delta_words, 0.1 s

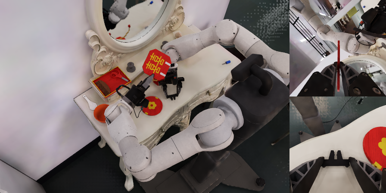R 156 1204 754, 11 85 -52, -97 -1 -23, 59. L 29 941 696, 66 -26 71, -27 80 54, 5. Camera 1357, 0 85 52, 100 0 0

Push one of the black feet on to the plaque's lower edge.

R right 3 up 16 near 2 tipright 1 close 41 L right 0 close 5
